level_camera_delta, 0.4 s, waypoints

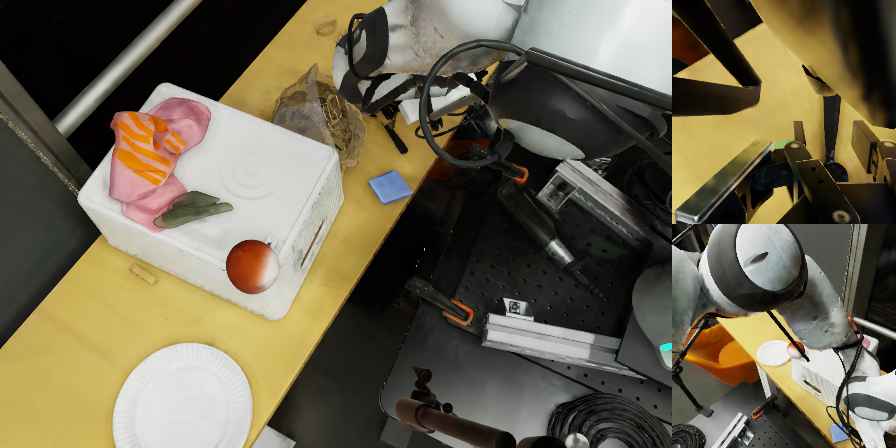R 125 882 624, 2 100 4, -86 4 -50, 40. Camera 945, 0 91 41, 100 0 0

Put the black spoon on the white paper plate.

R497548499496498502499
